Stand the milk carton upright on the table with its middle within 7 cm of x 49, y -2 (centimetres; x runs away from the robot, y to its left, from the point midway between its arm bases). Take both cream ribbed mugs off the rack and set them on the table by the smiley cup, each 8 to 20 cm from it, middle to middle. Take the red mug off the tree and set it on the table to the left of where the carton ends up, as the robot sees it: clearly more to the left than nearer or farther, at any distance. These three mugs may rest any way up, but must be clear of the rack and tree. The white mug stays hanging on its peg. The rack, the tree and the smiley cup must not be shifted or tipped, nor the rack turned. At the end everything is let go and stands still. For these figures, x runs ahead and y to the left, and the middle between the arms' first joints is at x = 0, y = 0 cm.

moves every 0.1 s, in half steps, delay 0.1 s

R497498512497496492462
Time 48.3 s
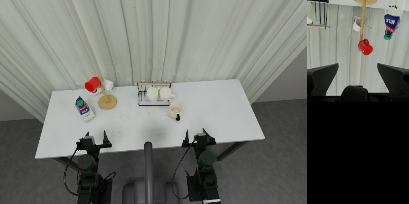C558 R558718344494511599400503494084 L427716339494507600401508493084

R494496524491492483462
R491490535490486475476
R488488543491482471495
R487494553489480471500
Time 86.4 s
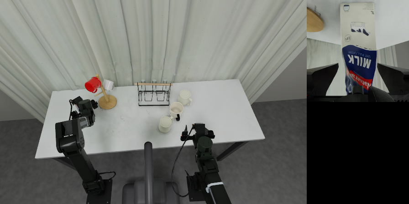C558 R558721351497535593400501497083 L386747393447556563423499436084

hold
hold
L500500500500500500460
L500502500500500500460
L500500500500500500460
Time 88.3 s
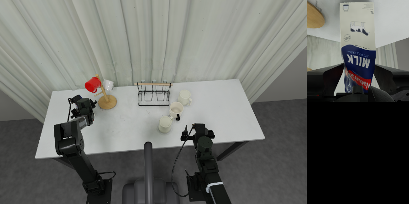C558 R558721351497535593400501497083 L386742393447556564423500436060

L502490500
hold
hold
L500496500
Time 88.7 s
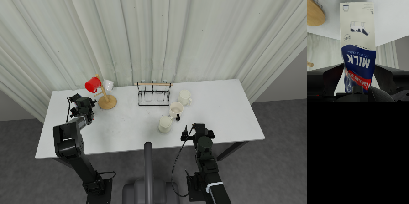C558 R558721351497535593400501497083 L386740393447556564423499436060

L500496500
L500496500
L500496500
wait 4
L527498490500506500490
L556498481500514500490
L550502484500514500490
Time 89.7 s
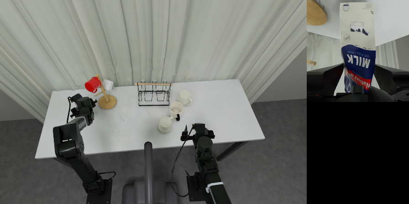C558 R558721351497535593400501497083 L389739392448556565422500438060

L551504487498516500490
L564504482498520500490
L578504479500524500490
L549504488500516500490
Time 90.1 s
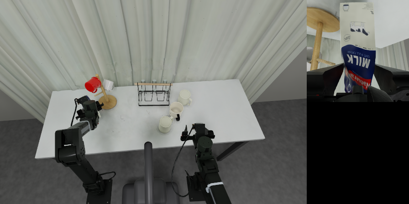C558 R558721351497535593400501497083 L400739389456556570415500447060

L547502492500516500490
L563502490500520500490
L581504487498526500490
L553504491498518500490
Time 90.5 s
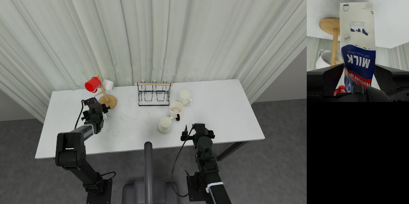C558 R558721351497535593400501497083 L410739387462556574411500455060

L551502494500518500490
L565504496500522500490
L582502499500528500490
L554502499500520500490
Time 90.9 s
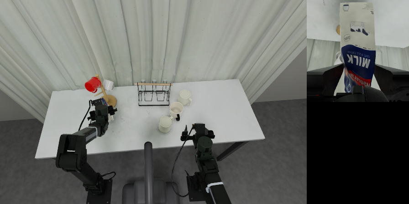C558 R558721351497535593400501497083 L421739386472556578406500466060

L550500502500518500490
L562500506500522502490
L580498509500528502490
L554498507500518500490
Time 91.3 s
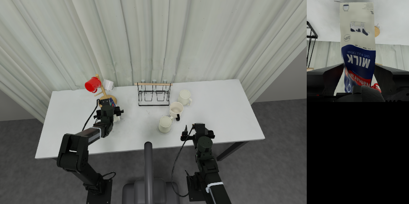C558 R558721351497535593400501497083 L435738387484556581402500481060

L551498509500518500490
L563498512498520500490
L581498515498526500490
L553500509498518500490
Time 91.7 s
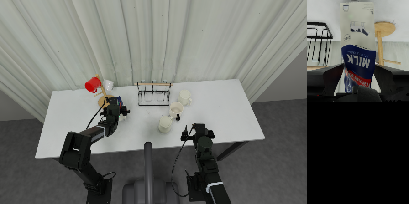C558 R558721351497535593400501497083 L447737389494556583400500493060

L551502509500518502490
L563502512500520502490
L581498513500526502490
L553500509500518500490
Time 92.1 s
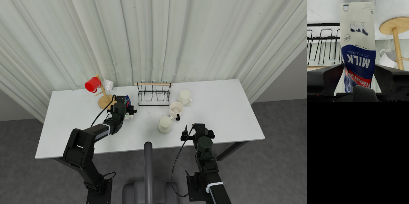C558 R558721351497535593400501497083 L456737391502556583400499503060

L552504507500518502490
L563504510500522502490
L581502509500528500490
L556502505500520500490
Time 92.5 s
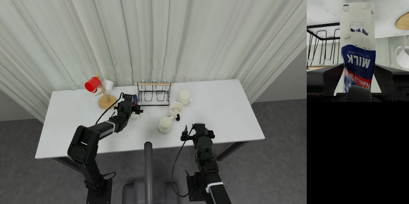C558 R558721351497535593400501497083 L470736394514555582401499517060

L554508503500520502490
L564512506500524502490
L578514505500528502490
L554510503500520500490
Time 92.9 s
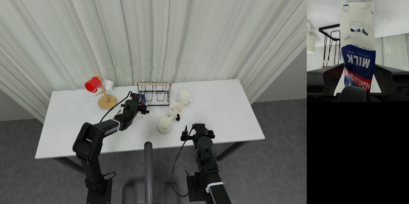C558 R558721351497535593400501497083 L480736395522555581404499528060

L540518502500516500490
L534526503502516500490
L538528501502518500490
L534520503502514500490
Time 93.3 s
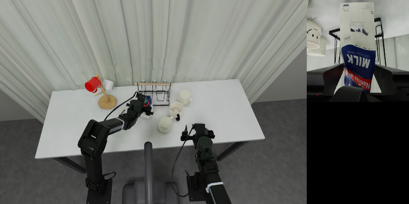C558 R558721351497535593400501497083 L489740396532555577408498539060

L524510502502510500490
L512512501502506500490
L506516501
L504520500
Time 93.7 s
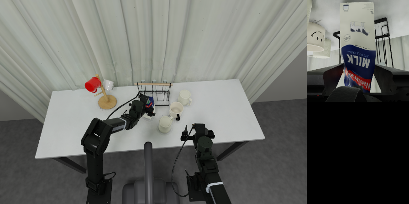C558 R558721351497535593400501497083 L492743396535555576410498543060

L504522498
L502524496
L502524496
L502520496
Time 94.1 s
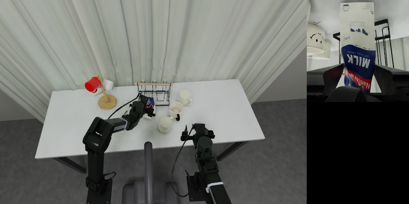C558 R558721351497535593400501497083 L493745397535554577410498543060

L502514496
L502510496
L502510496
L503510494
